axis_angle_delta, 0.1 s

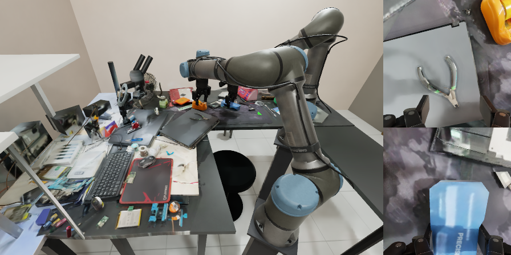R 433 -413 67, 0 0 -100, -14 -99 0, 59. L 570 -211 143, 0 0 -100, -34 -94 0, 70. Camera 118 693 695, 40 -69 -60, -87 -50 0

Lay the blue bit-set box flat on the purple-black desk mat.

right position: 0.0 0.0 0.0; gripper: 1.8
left position: 0.0 -0.1 -1.8; rotation: 0.02 0.05 -1.00 0.6; gripper: 4.1
